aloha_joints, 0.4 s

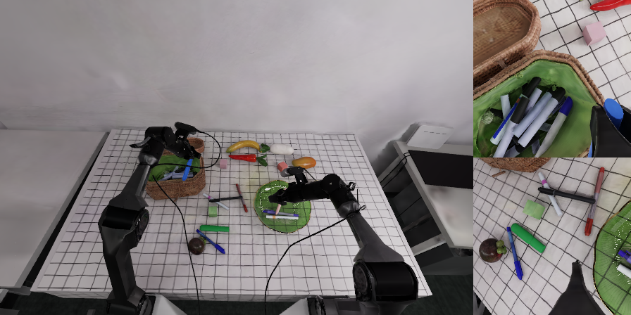R joints 1 87 -64 45 61 -42, 324 -152 191, 24 62 -75, 49 -74 -45, 44. L joints -7 115 -117 -12 70 17, 490 174 215, 39 -26 -88, -43 -90 7, 11. Camera -65 10 894, 63 -2 -78, 1 -100 3
[-0.122, 2.004, -2.034, -0.217, 1.213, 0.302, 0.11, 0.011, 1.516, -1.117, 0.789, 1.066, -0.742, 0.44]

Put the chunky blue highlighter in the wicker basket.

[-0.036, 2.083, -2.081, -0.137, 1.215, 0.639, 0.00, -0.050, 1.443, -1.070, 0.683, 1.082, -0.693, 0.45]
